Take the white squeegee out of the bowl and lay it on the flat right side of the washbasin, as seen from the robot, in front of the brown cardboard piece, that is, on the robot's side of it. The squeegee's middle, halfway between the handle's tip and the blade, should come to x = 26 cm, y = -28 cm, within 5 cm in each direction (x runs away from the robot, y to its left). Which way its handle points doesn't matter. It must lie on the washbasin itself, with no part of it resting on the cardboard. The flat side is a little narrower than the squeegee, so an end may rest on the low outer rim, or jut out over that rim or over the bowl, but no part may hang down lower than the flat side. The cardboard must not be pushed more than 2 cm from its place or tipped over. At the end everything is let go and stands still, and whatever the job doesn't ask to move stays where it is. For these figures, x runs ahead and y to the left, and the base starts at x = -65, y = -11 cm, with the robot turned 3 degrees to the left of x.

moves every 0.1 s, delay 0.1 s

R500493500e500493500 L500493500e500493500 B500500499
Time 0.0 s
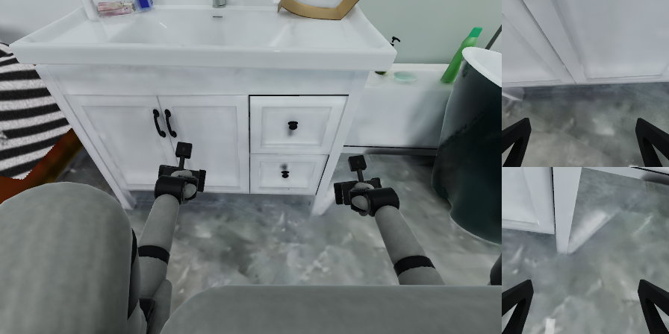C546 R585663381510569572598482503089e575605266 L446653386488564576598518500089e457604268

R500485501e499486501 L500486500e500486500
R500479501e499480501 L500480500e500481500
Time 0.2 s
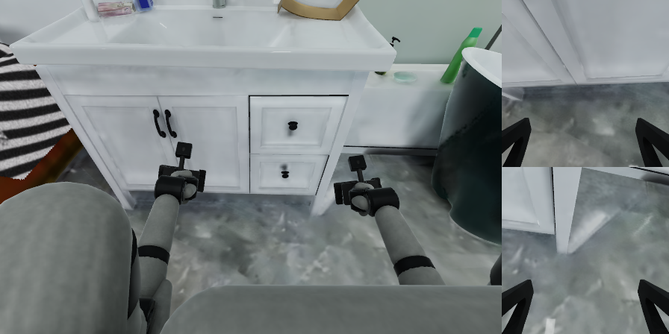C546 R585663381510569572598482503089e575605266 L446653386488564576598518500089e457604268

R500478501e499479501 L499478500e500479500
R500477501e499478501 L500478500e500478500
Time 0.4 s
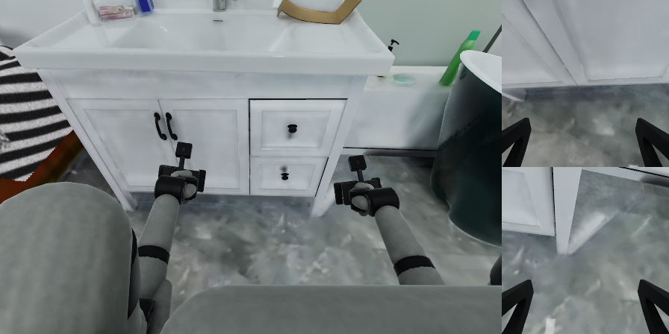C546 R585663381510569572598482503089e575605266 L446653386488564576598518500089e457604268

R500477501e499478501 L500477500e500478500
R501477501e499478500 L500477500e500478500
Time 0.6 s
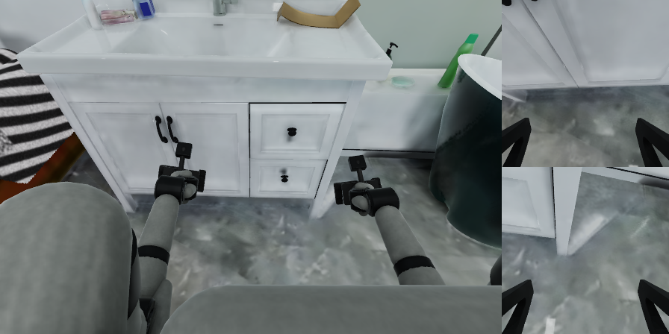C546 R585663381510569572598482503089e575605266 L446653386488564576598518500089e457604268

R501477501e499478500 L500477500e500478500
R500478500e500478500 L500478500e500478500
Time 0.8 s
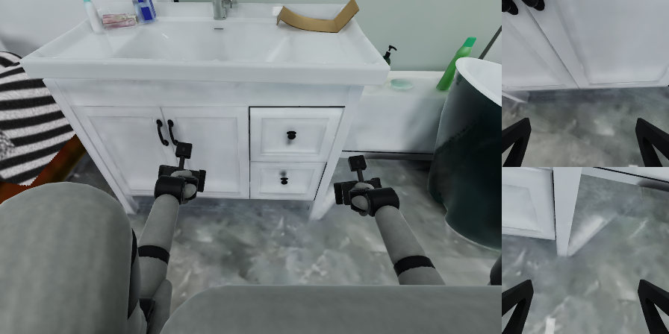C546 R585663381510569572598482503089e575605266 L446653386488564576598518500089e457604268

R500478500e500478500 L500477500e500478500
R500478500e500478500 L500477500e500478500
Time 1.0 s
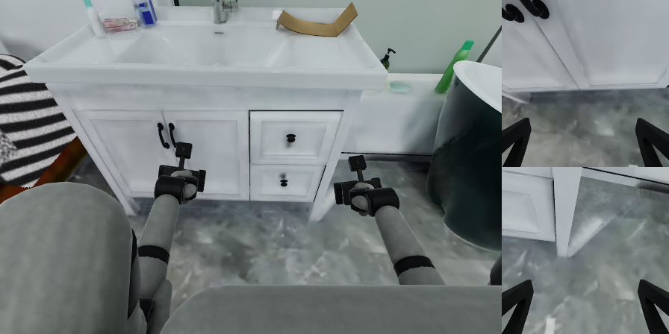C546 R585663381510569572598482503089e575605266 L446653386488564576598518500089e457604268

R500478501e499478500 L500478500e500478500
R500478501e499478500 L500478500e500478500
